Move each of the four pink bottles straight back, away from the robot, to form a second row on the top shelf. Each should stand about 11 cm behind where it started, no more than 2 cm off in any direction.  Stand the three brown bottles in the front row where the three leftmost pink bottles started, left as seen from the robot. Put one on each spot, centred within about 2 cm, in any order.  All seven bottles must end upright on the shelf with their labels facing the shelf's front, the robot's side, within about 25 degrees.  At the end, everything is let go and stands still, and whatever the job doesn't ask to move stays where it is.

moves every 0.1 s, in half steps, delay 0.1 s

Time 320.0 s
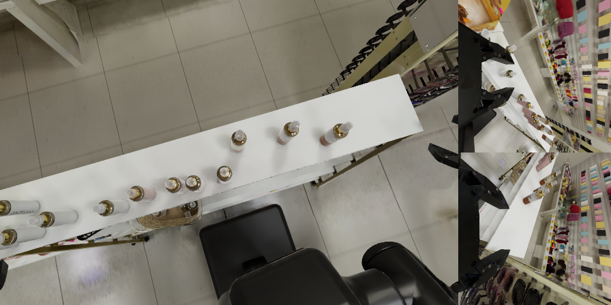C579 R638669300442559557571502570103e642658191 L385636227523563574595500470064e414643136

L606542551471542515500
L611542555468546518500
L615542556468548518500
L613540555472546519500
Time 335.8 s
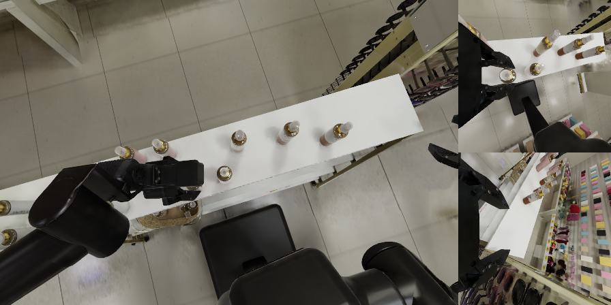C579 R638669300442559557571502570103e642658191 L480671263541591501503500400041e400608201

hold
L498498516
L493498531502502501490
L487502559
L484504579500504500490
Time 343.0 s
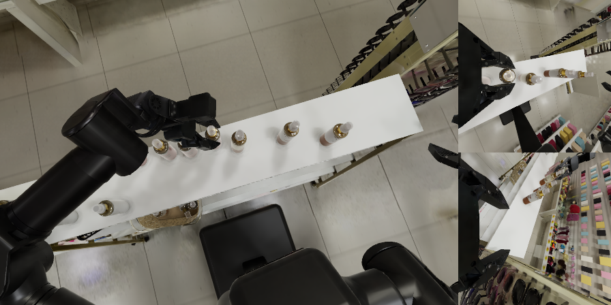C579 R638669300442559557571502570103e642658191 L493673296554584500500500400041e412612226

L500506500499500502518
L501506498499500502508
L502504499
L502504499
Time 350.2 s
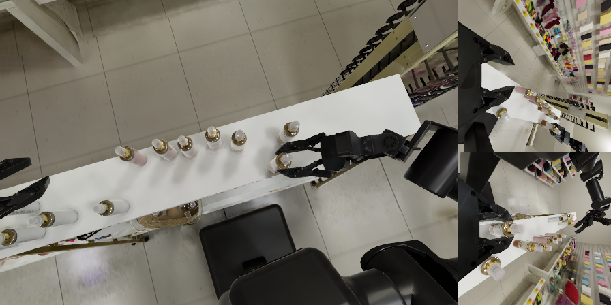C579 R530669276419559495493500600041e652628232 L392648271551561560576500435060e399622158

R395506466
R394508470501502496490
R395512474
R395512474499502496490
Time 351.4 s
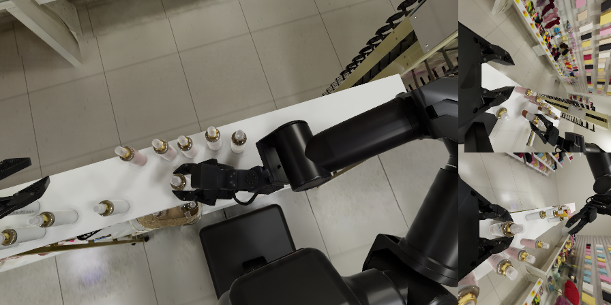C579 R463670263420560503504500600041e590595282 L392648271551561560576500435060e399622158

R393502474
R398500473502504501490
R423510480e420532498
R443518482e443542502
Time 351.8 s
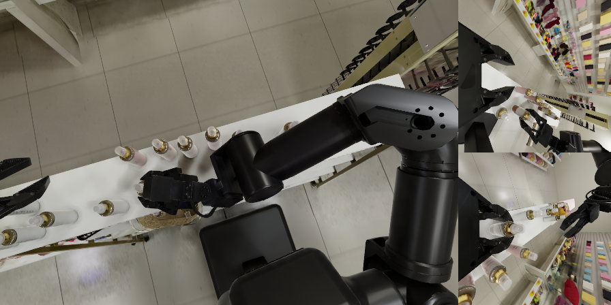C579 R442670259420560507508499600041e569597283 L392648271551561560576500435060e399622158

R471526492
R489524495
R498516501500502500521
R501510502500502500521e502524507
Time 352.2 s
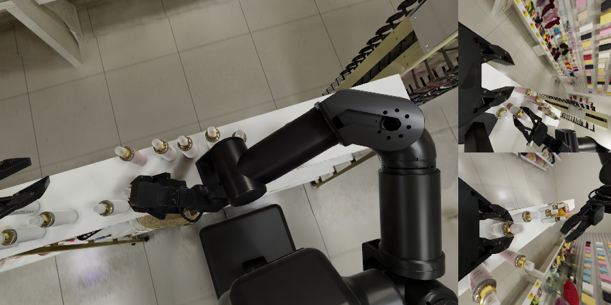C579 R437674257420560507508500600041e562602284 L392648271551561560576500435060e399622158

R499504502500502500519e505520505
R502504501498502499508
hold
R502504501
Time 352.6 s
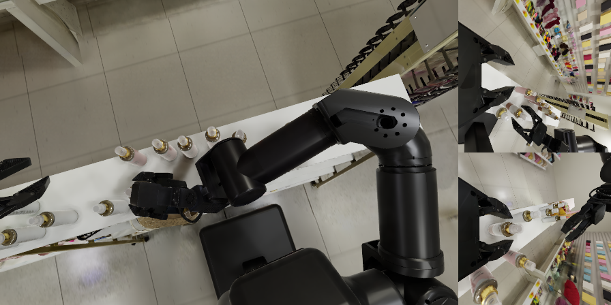C579 R437674257420560507509500600060e563604284 L392648271551561560576500435060e399622158

R502504501
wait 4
R508484500
R519466499
R544434506
R569418513
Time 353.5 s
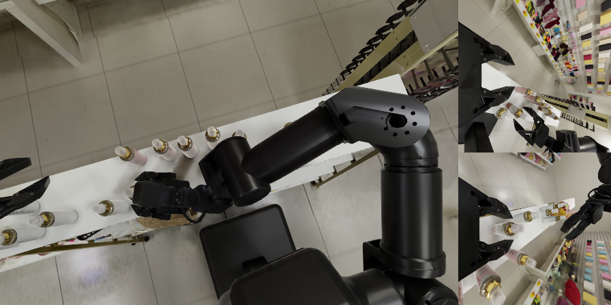C579 R441671257421561507510500600060e568602284 L392648271551561560576500435060e399622158

R594420527501496502500e623466498
R610430536503490505500e649480488
R619448549500490506500
R624460554500490506500
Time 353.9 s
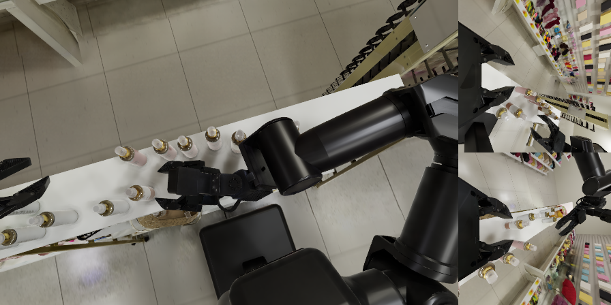C579 R461657262420559503504500600060e592597282 L392648271551561560576500435060e399622158

R627476557501490504500
R627484559501488504500
R626490561500488506500
R625494565498488506500
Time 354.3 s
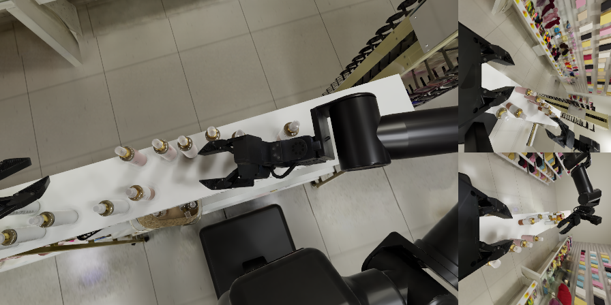C579 R487653273418557495493499600060e622602271 L392648271551561560576500435060e399622158

R627498563498488506500
R626496567498490506500
R625498565496490505500
R625498565498490506500
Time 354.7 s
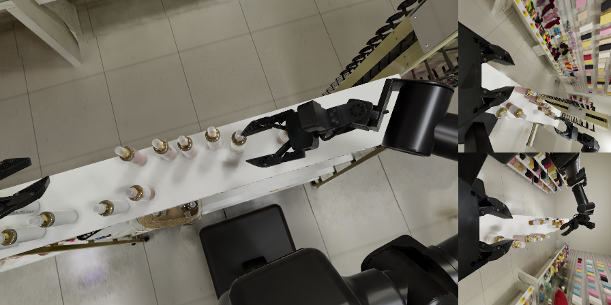C579 R513653284417554484481499598060e641612256 L392648271551561560576500435060e399622158

R625498565498490506500
R623500564496490505500
R608502558497494503500
R596502550499496502500
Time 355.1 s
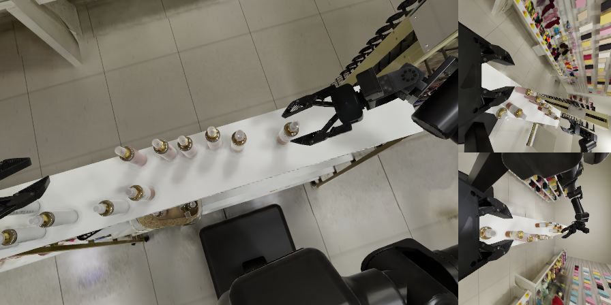C579 R538652296418551476472500596060e647618247 L392648271551561560576500435060e399622158

R567500536
R546500528499500502500
R522500510
R507500504
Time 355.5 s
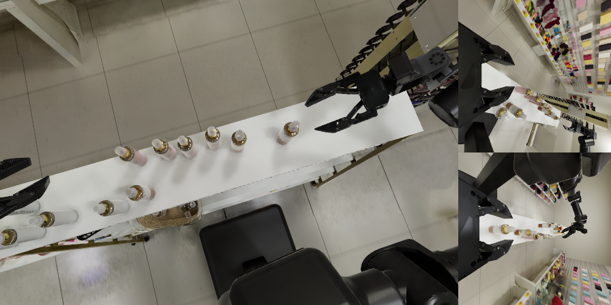C579 R551652302417550474470499595060e648619245 L392648271551561560576500435060e399622158

R500500500
hold
R493514496
R484528491
R471556485
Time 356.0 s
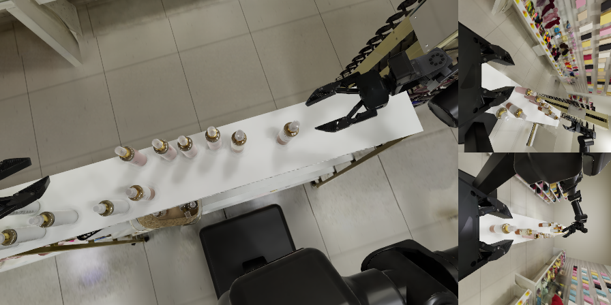C579 R550654302417550475470499595060e648619245 L392648271551561560576500435060e399622158

R461576483498498499500
R462580481
R468572482
R477554487
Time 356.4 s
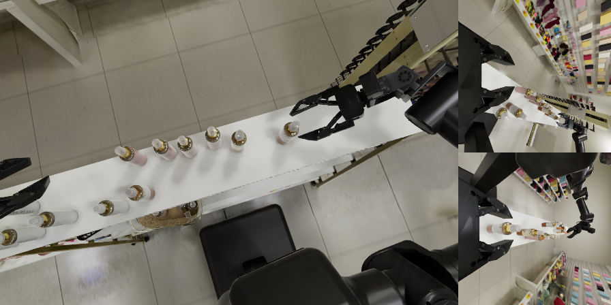C579 R543668300417550474470499595060e647620248 L392648271551561560576500435060e399622158

R484538491
R491518495498500499460
R498506499498500499460
R500500500500500500460
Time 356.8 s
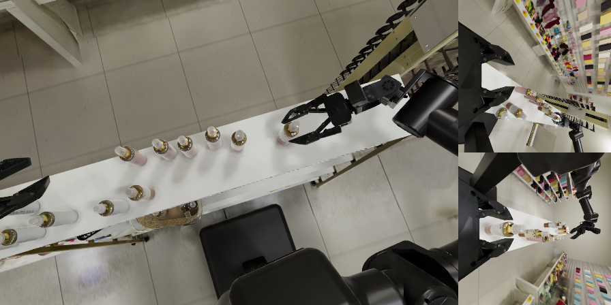C579 R540674298418550473470500595046e645621250 L392648271551561560576500435060e399622158

R500500500500500500460
R500490500500500500460
R500480500500500500460
R498470499
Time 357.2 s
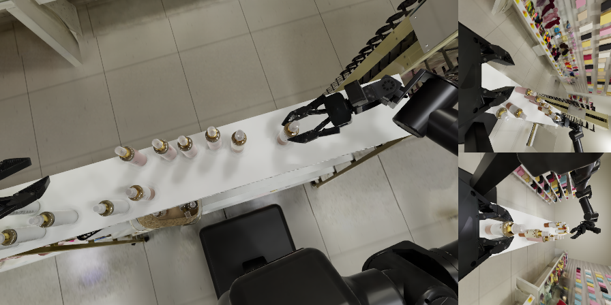C579 R540674298418550473470501595041e645621250 L392648271551561560576500435060e399622158

R498466501
R498478501
R499488504
R499494502
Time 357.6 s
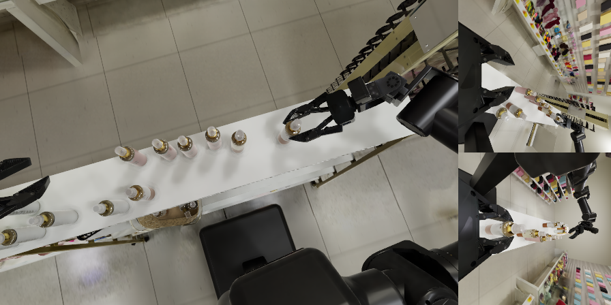C579 R540670298418550473470501595041e646620249 L392648271551561560576500435060e399622158

R498494501
R498494501
R499494502
R499494502
R499496502
hold
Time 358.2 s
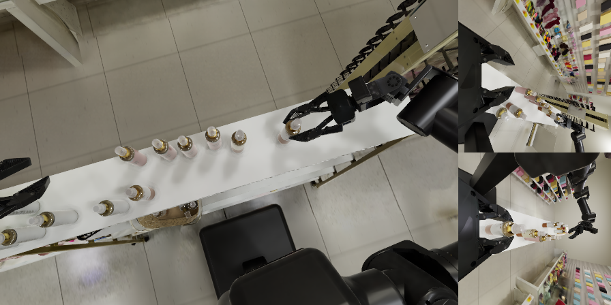C579 R540670298418550473470501595041e646620249 L392648271551561560576500435060e399622158

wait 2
R492500485
R483500472
R467500447
R453500431
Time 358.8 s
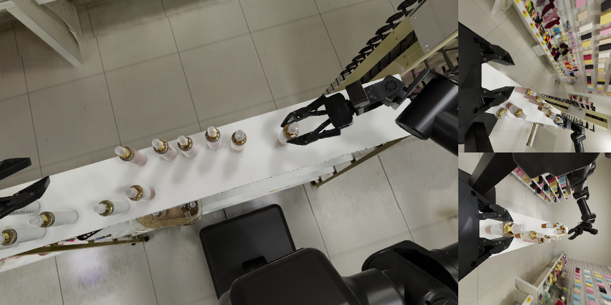C579 R538669295417550474470501595041e646620248 L392648271551561560576500435060e399622158

R438498420502500501490
R429498420
R420498423500500500490
R413500432
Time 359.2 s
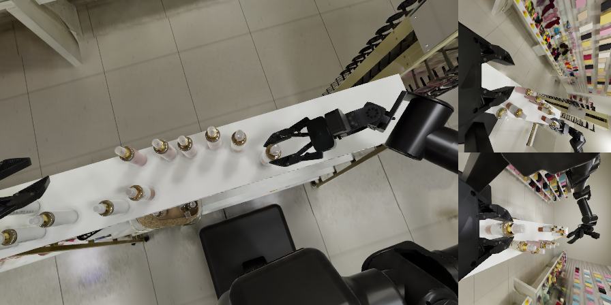C579 R524669280417550476472500596041e647620248 L392648271551561560576500435060e399622158

R407500438500500500490
R405502446
R404504452
R399504459501498498490
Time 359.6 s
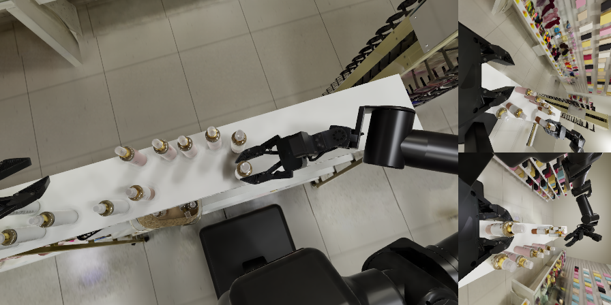C579 R505669270416549477474500596041e638617259 L392648271551561560576500435060e399622158

R398504465
R398504471501500498490
R394504478
R393504480500500500490
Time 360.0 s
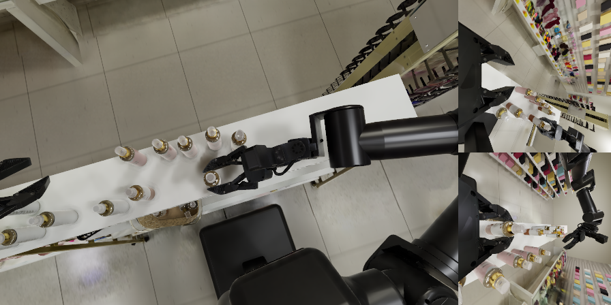C579 R486669265416550478475500597041e623612274 L392648271551561560576500435060e399622158

R401504484
R407502484
R428512490500502500490
R450520494
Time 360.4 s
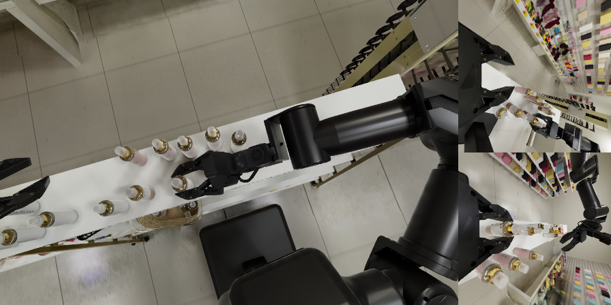C579 R464669261416550479475500597041e601611284 L392648271551561560576500435060e399622158

R478526496
R492524500
R499518502500500500521
R502510501500500500521
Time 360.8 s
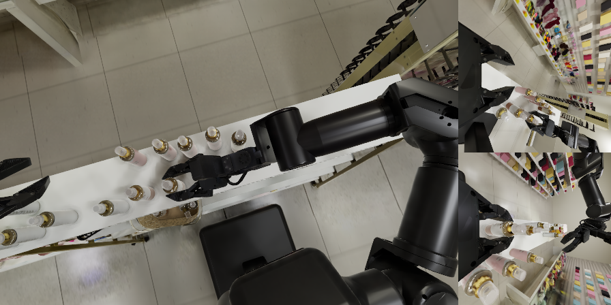C579 R459673261416550479476500597041e595613286 L392648271551561560576500435060e399622158

R502504501500500500519
R502506501501500498508
R502506501
R502506501
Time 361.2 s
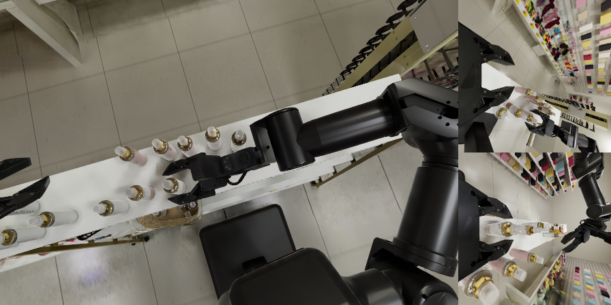C579 R459673261416550479475500597060e595614286 L392648271551561560576500435060e399622158

R502504501
R502504501
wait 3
R510484503
R519468507
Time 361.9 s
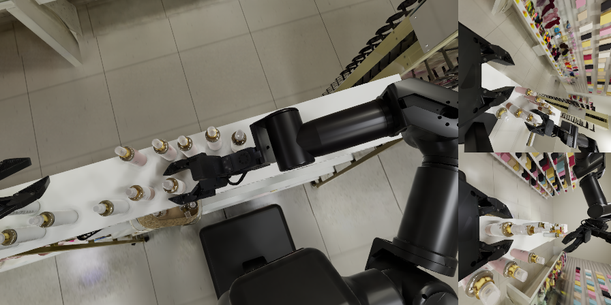C579 R460674261416551479476500597060e596613286 L392648271551561560576500435060e399622158

R545442523
R567424536
R587426558501496502500
R599434568501490502500
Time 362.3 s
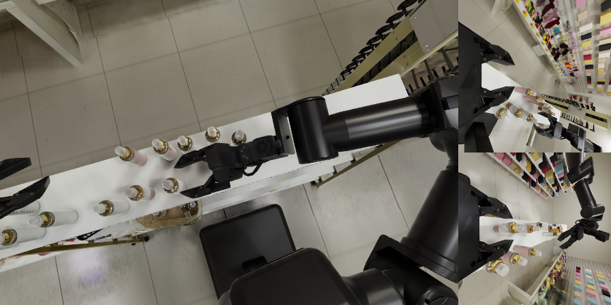C579 R471663265417551477474501596060e607608282 L392648271551561560576500435060e399622158

R605452584501486502500
R608464589501482502500
R607476593500480500500
R605482592500480500500
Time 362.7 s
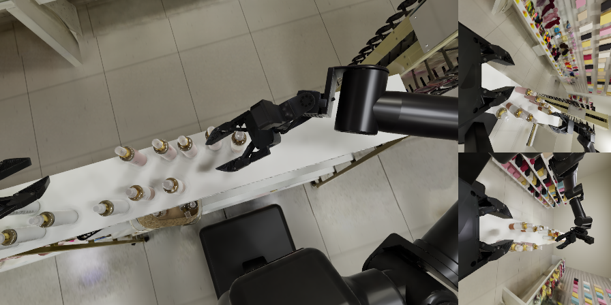C579 R493654280421550465460500591060e623607273 L392648271551561560576500435060e399622158

R591490582499486502500
R579496573499490502500
R557500549500492500500
R538500536
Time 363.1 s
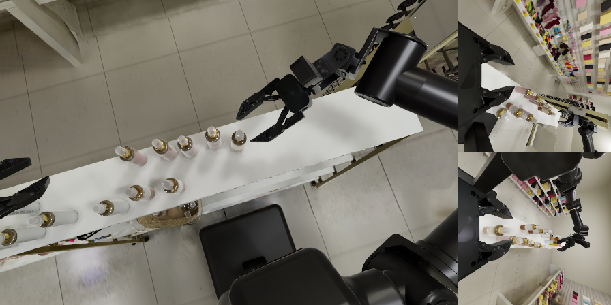C579 R511652295426550456449500586060e627610271 L392648271551561560576500435060e399622158

R518502516
R507502506
hold
hold
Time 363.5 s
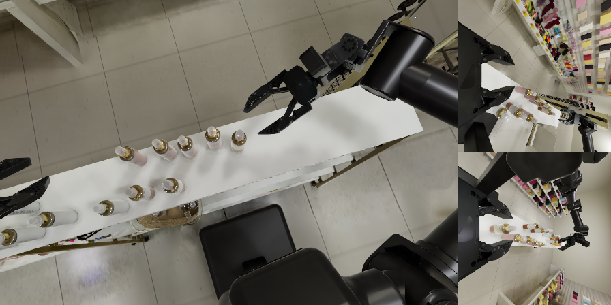C579 R514652298426550456449500586060e627610271 L392648271551561560576500435060e399622158

hold
R493516494500498500500
R486530490
R474558480498498499500
R466578472
R467582470
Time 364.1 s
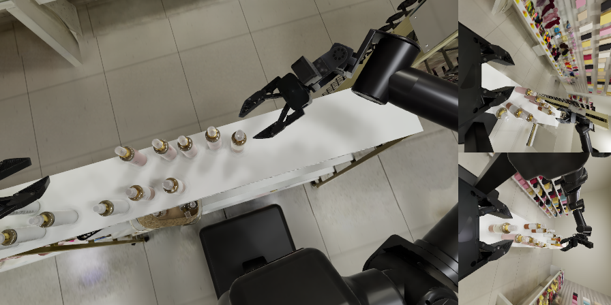C579 R511660296426550455448499585060e625612272 L392648271551561560576500435060e399622158

R470574475
R478554481
R485538487
R491518495500500500460
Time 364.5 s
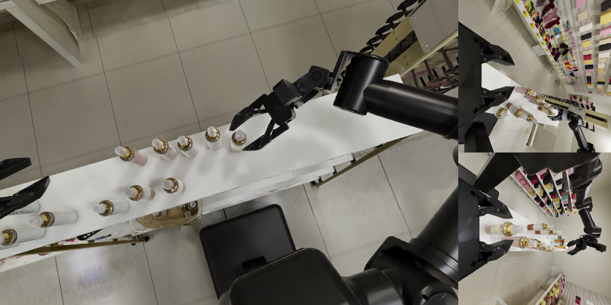C579 R505673292426550454447500585060e622616275 L392648271551561560576500435060e399622158

R497506497500498500460
R498500499500500500460
R498500499500500500460
R500490500500500500460
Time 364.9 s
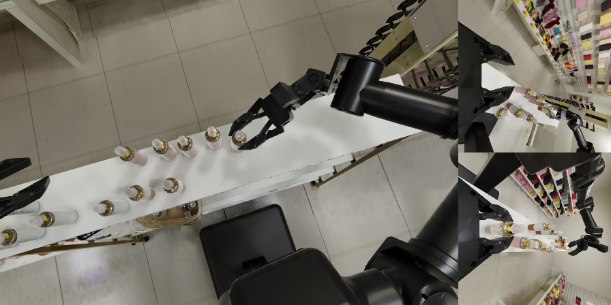C579 R505674291427550454447500585041e621617276 L392648271551561560576500435060e399622158

R500478500500500500460
R498470499
R498468499
R498478499
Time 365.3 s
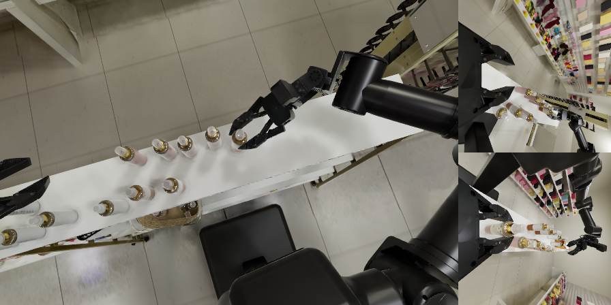C579 R505672291427550454447501585041e621616276 L392648271551561560576500435060e399622158

R498488501
R498494499
R498494499
R498494499
R498494499
R498494499
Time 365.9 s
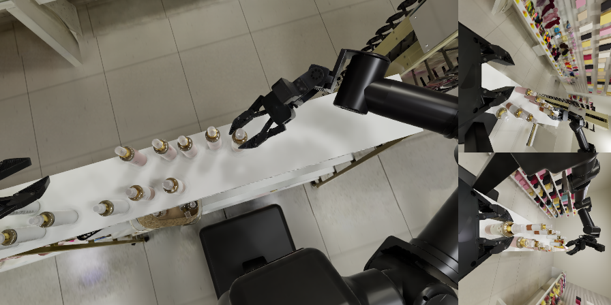C579 R505670291427550454447501585041e621615275 L392648271551561560576500435060e399622158

R498496499
hold
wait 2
R494498484500508500490
R488498468500518500490
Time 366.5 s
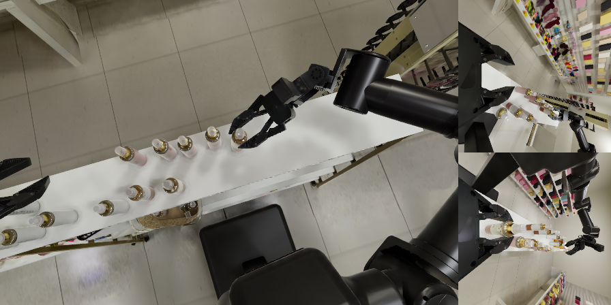C579 R504670291426550455448500586041e622615275 L392648271551561560576500435060e399622158

R471500440500532500490
R455502423500544500490
R435500413498546499490
R421500421498548499490
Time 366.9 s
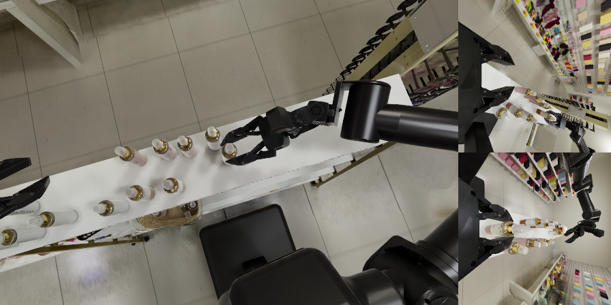C579 R496669281416550478475500597041e628614271 L392648271551561560576500435060e399622158

R415500426500546500490
R416502428500542500490
R437512438500532500490
R453520447500522500490
